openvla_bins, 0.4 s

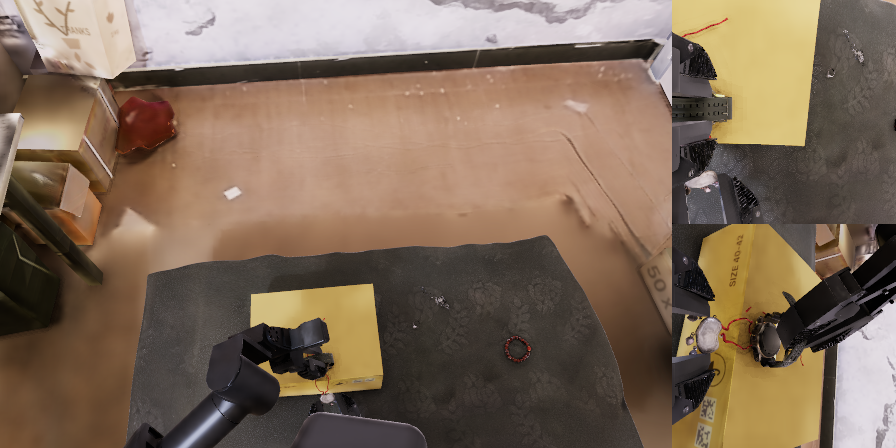R -16 407 1208, -29 -49 82, 95 -26 18, 35. L -38 306 1205, 49 32 81, 20 86 -46, 21. Camera 1379, 0 -48 -88

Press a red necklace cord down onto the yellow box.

128 130 141 172 115 135 88 128 128 128 128 128 128 30
